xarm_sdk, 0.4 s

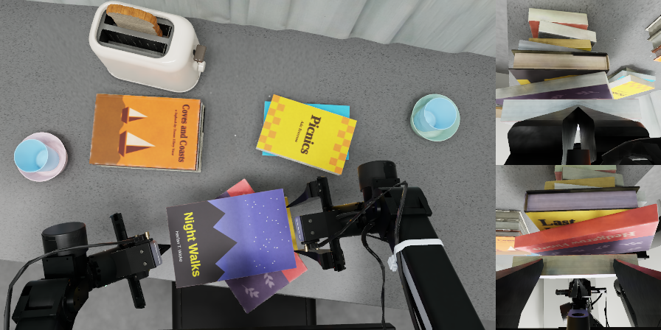R 264 -117 190, -16 75 -64, -99 -15 6, 83. L 229 136 193, 22 -74 -63, 96 28 0, 0. Camera 310 -9 961, 10 -2 -99, -1 -100 2
right.set_servo_cartesian([263.7, -116.8, 190.0, 174.4, 49.8, -85.6])
right.set_gripper_position(845)
left.set_servo_cartesian([229.4, 136.4, 192.6, -179.7, 50.8, 106.7])
left.set_gripper_position(0)

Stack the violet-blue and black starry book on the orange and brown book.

right.set_servo_cartesian([331.3, -15.9, 219.0, 177.0, 58.2, -86.0])
right.set_gripper_position(850)
left.set_servo_cartesian([313.6, 183.6, 215.8, -175.7, 60.9, 109.3])
